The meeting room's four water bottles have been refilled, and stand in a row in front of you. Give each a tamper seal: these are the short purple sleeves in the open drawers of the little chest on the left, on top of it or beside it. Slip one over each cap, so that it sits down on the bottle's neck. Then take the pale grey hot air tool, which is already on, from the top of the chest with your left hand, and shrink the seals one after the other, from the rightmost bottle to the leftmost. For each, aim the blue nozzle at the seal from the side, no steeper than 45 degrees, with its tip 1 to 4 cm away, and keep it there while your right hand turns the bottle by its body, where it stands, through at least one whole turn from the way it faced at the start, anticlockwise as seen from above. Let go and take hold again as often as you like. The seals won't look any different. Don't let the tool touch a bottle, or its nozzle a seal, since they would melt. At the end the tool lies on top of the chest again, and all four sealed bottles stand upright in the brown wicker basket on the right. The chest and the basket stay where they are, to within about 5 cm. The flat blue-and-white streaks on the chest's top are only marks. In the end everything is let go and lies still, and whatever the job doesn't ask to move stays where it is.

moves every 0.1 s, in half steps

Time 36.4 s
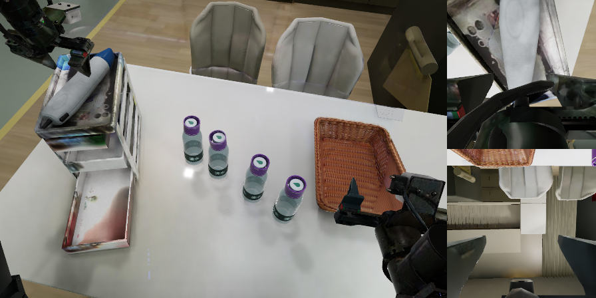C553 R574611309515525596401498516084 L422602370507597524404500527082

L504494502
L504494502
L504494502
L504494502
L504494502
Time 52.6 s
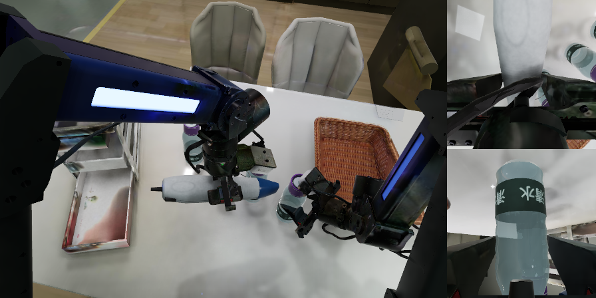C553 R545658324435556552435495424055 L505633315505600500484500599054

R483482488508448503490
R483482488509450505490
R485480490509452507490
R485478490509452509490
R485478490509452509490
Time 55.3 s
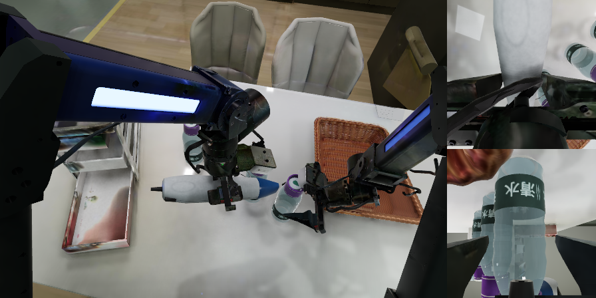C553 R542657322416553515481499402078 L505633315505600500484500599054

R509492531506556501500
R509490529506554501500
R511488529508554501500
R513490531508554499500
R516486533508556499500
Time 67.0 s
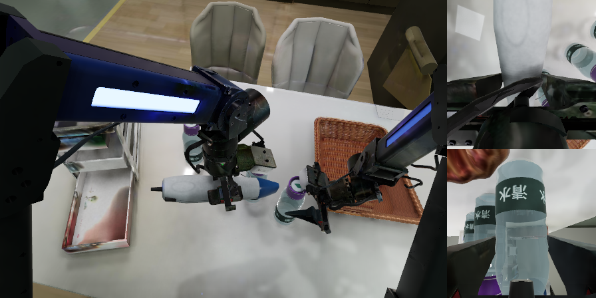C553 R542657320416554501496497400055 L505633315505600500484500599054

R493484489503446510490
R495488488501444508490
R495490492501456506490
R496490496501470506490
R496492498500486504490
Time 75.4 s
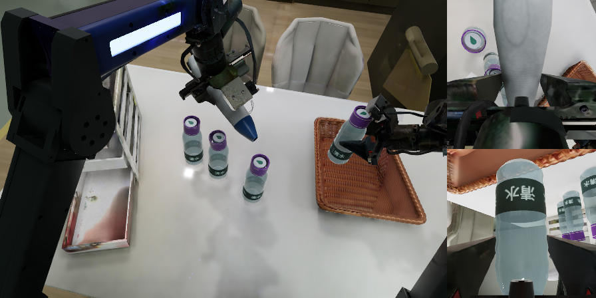C553 R582635357432554549439495421055 L506614367522595522583470547054

R630494605512566499490 L513504543517538506490
R634490604512572497490 L508504533513530507490
R636488604512578495490 L507504527513524507490
R614508590515568494490 L504502520509516505490
R593530576517554492490 L502500516506510503490
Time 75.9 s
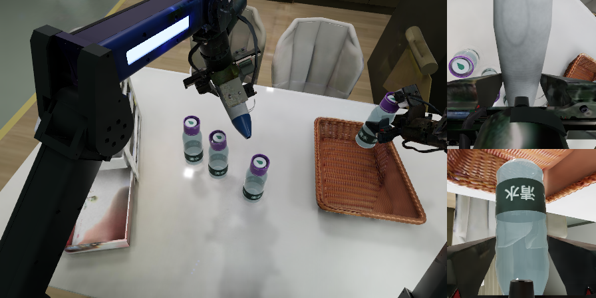C553 R608641375466555576407495463055 L509615373523594526591470528054

R558556550513532493490 L501500508504506502490
R532566533513514493490 L498502504
R515542523515504490490 L498502504
R512518519515502490490 L501498506
R512492519517502488490 L501496506
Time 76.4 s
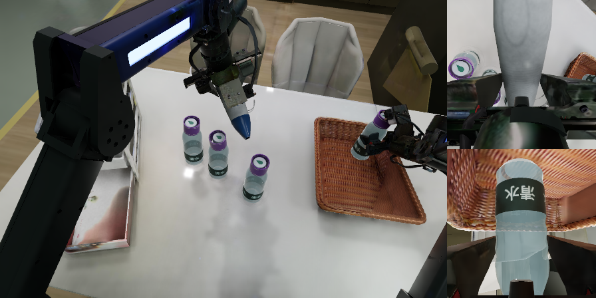C553 R612657376473556579404494472055 L509615373523594526592470526054

R509494513513502491490 L501496506
R511494513511502491524 L498498504
R511492513509502493524 L498500504
R511492513509502493517 L498500504
R513492513507504491500 L499496506
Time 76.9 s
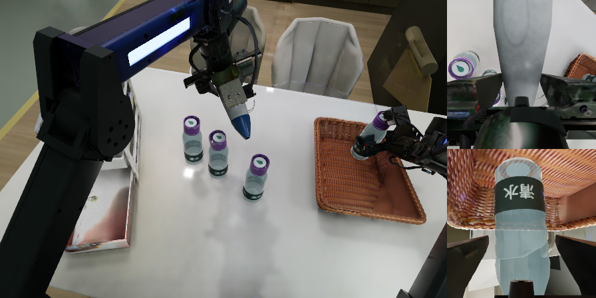C553 R611657376472554579405494471077 L509615373523594526592470526054

R515494512507504491500 L499496506
R515494512507504491500 L500496504
R515494512507504491500 L500498504
R515494512507504491500 L500498504
R515494512507504491500 L500498504
R513494511505504491500 L500498504
R509498505504504496500 L498498504
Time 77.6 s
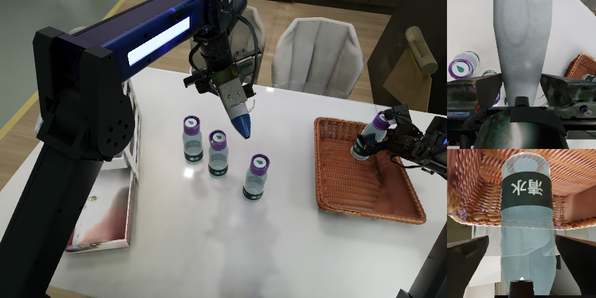C553 R613656378475553581404498472078 L509615373523594526592470526054

R504498504 L500498504
hold
hold
hold
R505490489
R507482475
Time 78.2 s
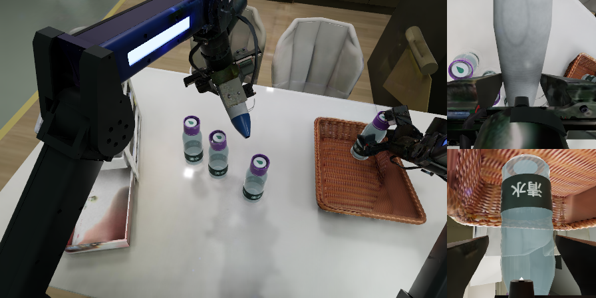C553 R613656376476553581404498473078 L509615373523594527592470525054

R517456452500502498500
R521436437502504496500
R508440427497522490500
R494454422493542487500
R448470429493540489500
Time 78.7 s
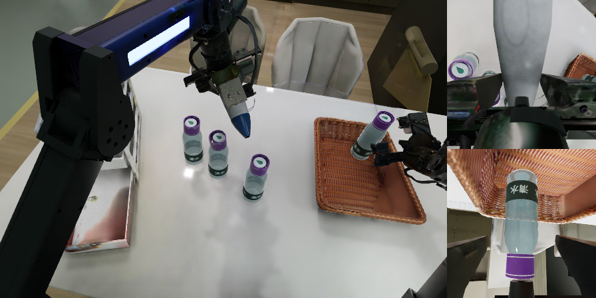C553 R612647359492558581401502489078 L509615373523594527592470525054

R419478436497532492500
R401486438498524496500
R399486440498520498500
R401484442500520500500
R399486442502520500500
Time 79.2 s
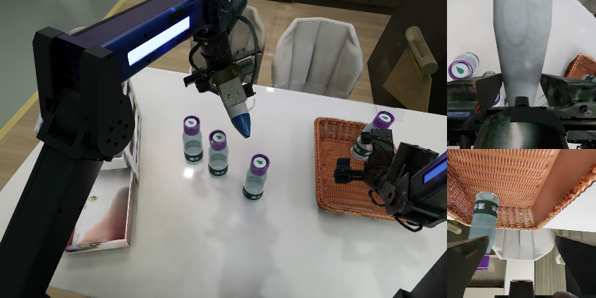C553 R587646342506563577400503504078 L509615373523594527592470525054

R399488442502520502500
R399488444502520502500
R400490448504520502500
R400492448506520501500
R401492454512518501500
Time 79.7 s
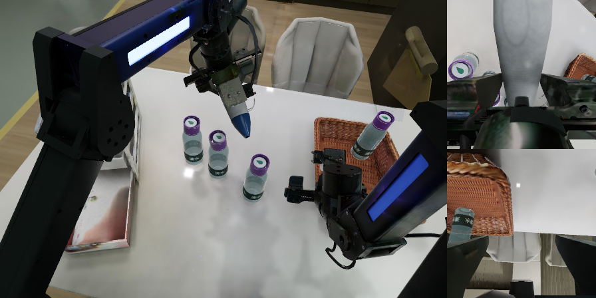C553 R559646328512564576401503513078 L509615373523594527592470525054

R403492462516518502500
R407496474520514502500
R407502480522512502500
R428502488518508502500
R451500491514506500500
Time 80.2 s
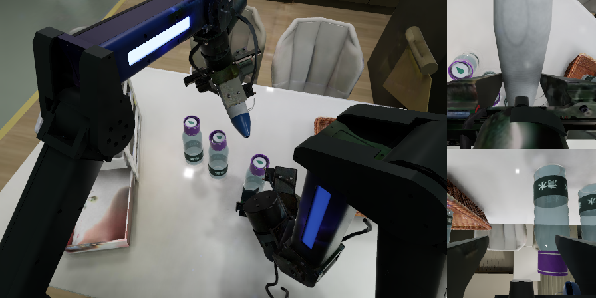C553 R535647323514554583401501516078 L509615373523594527592470525054

R483496496508506499500
R500496498504504500500
R510496499504504498500
R508494499
R508494501
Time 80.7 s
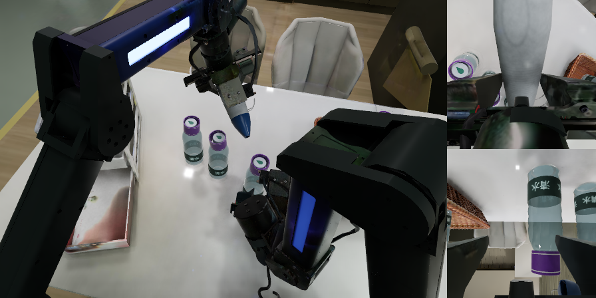C553 R534648323515553584401500517078 L509615373523594527592470525054

R506494501
R506494501
R506494499
R508494499
R508494499
R506494501
R506494501
R506494501
R508494499
R508494499
R495504511499504494500 L504512500
R480514524497506490500 L510522501
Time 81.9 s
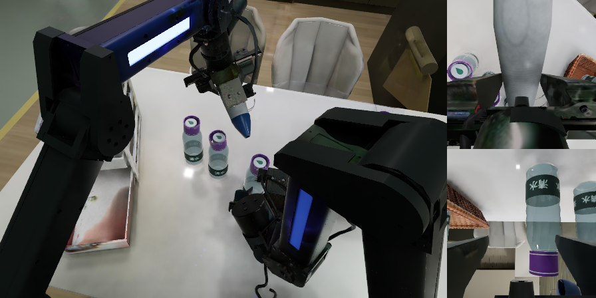C553 R532648324515553584402501518078 L509616374523593527592470525054

R476524543497510490500 L514536498498500498490
R482528552499514494500 L516546496
R500528556502520496500 L513540493
R516526553502524496500 L515528492
R520520538502520496500 L512512495
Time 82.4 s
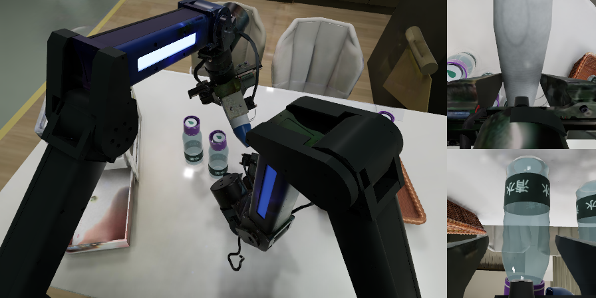C553 R528656337526553581404503529078 L511623373523594527592470525054

R517512524502516496500 L506504497
R505504513502508500463
R497500508504502504463
R498498502504500504477
R500498500502500502487
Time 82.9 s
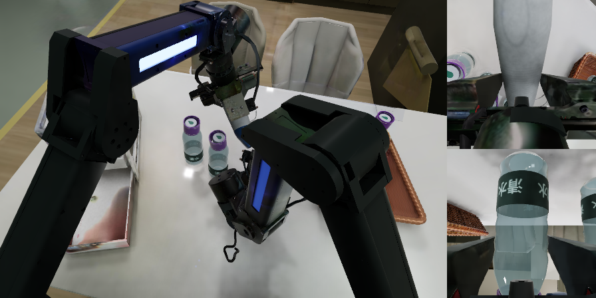C553 R528657340528552581405501532055 L511624373523594526592470525054

R487490505502478502487 L500496498
R473482511502456504487 L500496500
R469482507504430502490 L502496500
R466482504506414501490 L502496500
R470486499506410501490 L502496500
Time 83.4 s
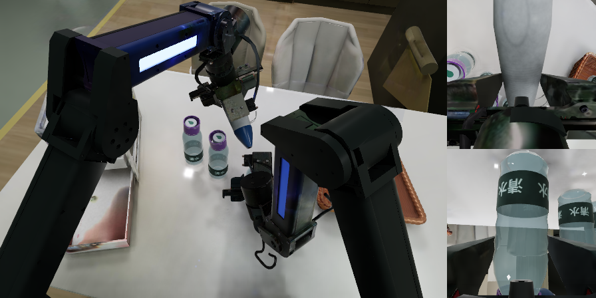C553 R526657340492554584400501491055 L511625373523594526592470525054

R473490495504410502490 L502496500
R477494488502412502490 L500496500
R478498482500412500490 L500496500
R482500478500410500490 L502496500
R485502471498408502490 L502496500
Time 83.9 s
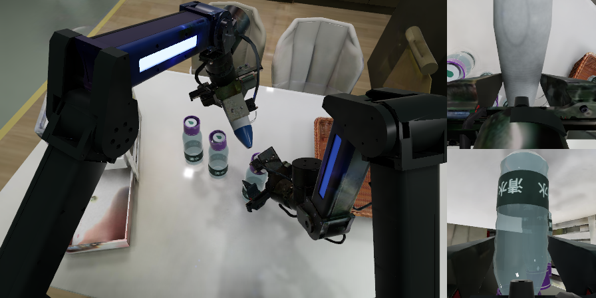C553 R523657339442553562427499432055 L511625373523594526592470525054

R489500471498416502490 L502496500
R491500471496424502490 L502496500
R491498473496434502490 L502496500
R493498473496442502490 L500496500
R495496472498448502490 L502496500
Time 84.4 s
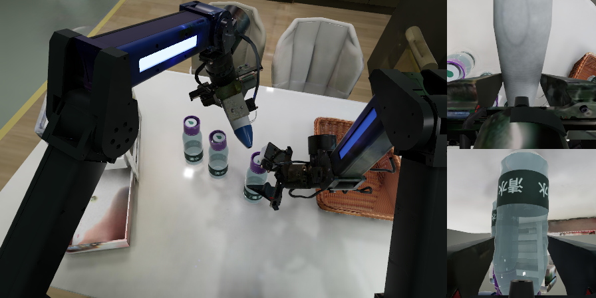C553 R523656337419554525470499405055 L511624373523594526592470525054

R495494472496450504490
R495494472496452504490
R495492472495452507490
R495492472495452507490
R497490472495454507490
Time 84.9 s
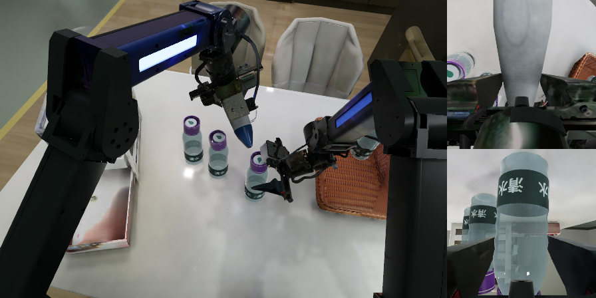C553 R523656336416554495506500400055 L511624373523594527592470525054

R495490474494456505490
R495490476494458505490
R496492482494466503490
R497492486494476503490
R497492488494488503524
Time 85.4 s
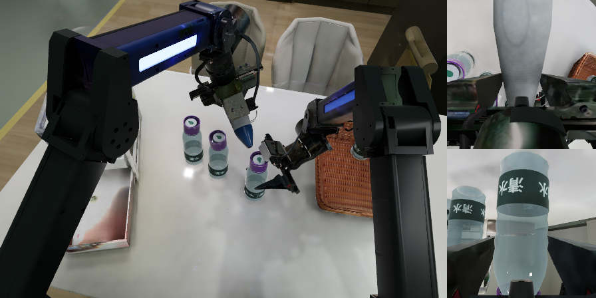C553 R523656335419553474531501405058 L511624373523594526592470525054

R497492488494494503524
R497494488494498503517
R497494490
R497494490
R497494490
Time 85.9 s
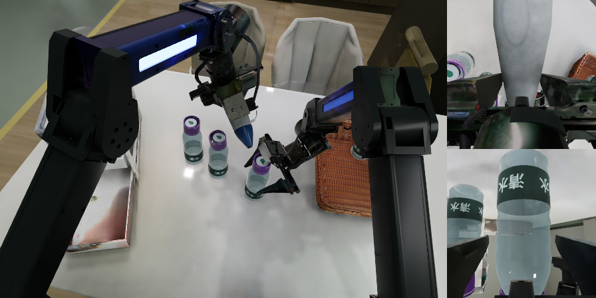C553 R523656335420553473533501405077 L511624373523594526592470525054

R497494490
R497494492
R497494492
R497494494
R497496494
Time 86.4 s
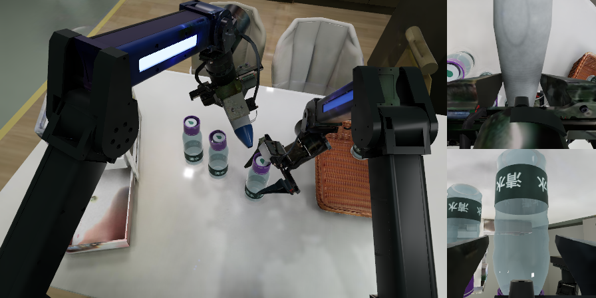C553 R523656334420552472533500406077 L511624373523594526592470525054

R497496494
R497496494
R498496496
R498496496
R498494496
R498494496
R498494496
R498496496
R501502506498514502500
R502508516500526502500
R505502524502540502500
R503490528504548502500
R503486528502552504500
